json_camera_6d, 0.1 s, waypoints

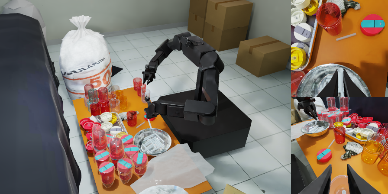R 1 -108 2075, -31 76 -57, -94 -14 32, 27. L 17 132 1773, -35 49 80, 84 -21 50, 8. Camera 1268, 0 -83 -56
{"right": {"position": [0.001, -0.108, 2.075], "rotation": [-0.164, -0.632, -0.758, -0.937, -0.140, 0.320], "gripper": 0.027}, "left": {"position": [0.017, 0.132, 1.773], "rotation": [-0.411, -0.848, 0.334, 0.842, -0.212, 0.496], "gripper": 0.008}}

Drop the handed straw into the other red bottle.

{"right": {"position": [0.000, -0.093, 2.054], "rotation": [-0.138, -0.657, -0.741, -0.952, -0.119, 0.283], "gripper": 0.028}, "left": {"position": [0.022, 0.104, 1.793], "rotation": [-0.399, -0.892, 0.215, 0.816, -0.237, 0.527], "gripper": 0.006}}
